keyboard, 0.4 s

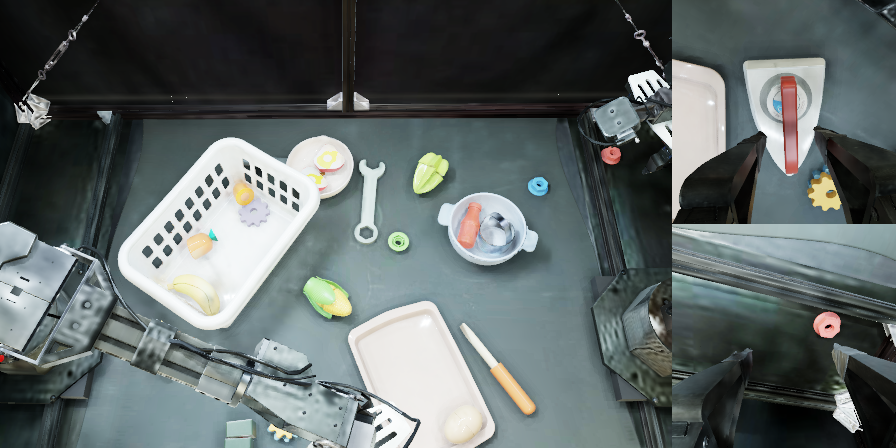R 471 754 498, 0 100 1, -27 -1 96, 61. L 9 789 43, 8 99 -14, -86 -1 -52, 36. Camera 851, -1 90 44, 100 1 0

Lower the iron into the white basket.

L> x36
